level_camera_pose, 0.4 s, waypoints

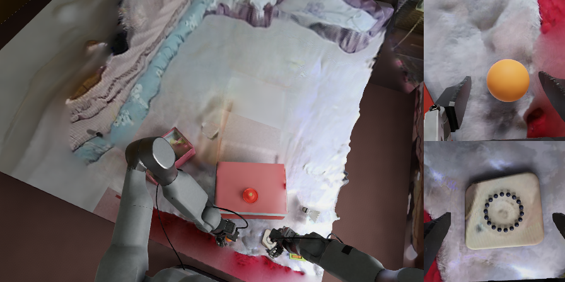R 272 1272 121, -25 95 17, 56 0 83, 99. L 77 1264 138, 29 95 -11, -38 1 -92, 68. Camera 1289, 0 90 44, 100 0 0
R568818280475595517556500583099 L519816284529595489462501408068

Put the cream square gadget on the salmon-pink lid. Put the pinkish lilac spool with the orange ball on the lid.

R568820280474595517556500583100 L519819284529595489462501407067
